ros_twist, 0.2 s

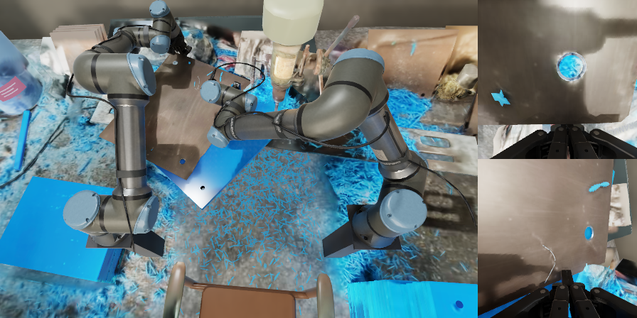R 567 19 39, 57 -27 -78, 69 -35 63, 0. L 863 294 12, 21 -10 -97, 44 90 0, 1. Camera -228 -15 1005, 45 2 -89, 1 -100 -2

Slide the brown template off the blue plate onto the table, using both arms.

right_twist: {linear: {x: 0.010, y: 0.013, z: 0.000}, angular: {x: -0.02, y: 0.03, z: 0.04}}
right_gripper: {position: 0.000}
left_twist: {linear: {x: -0.002, y: 0.026, z: 0.001}, angular: {x: 0.00, y: 0.00, z: 0.03}}
left_gripper: {position: 0.000}
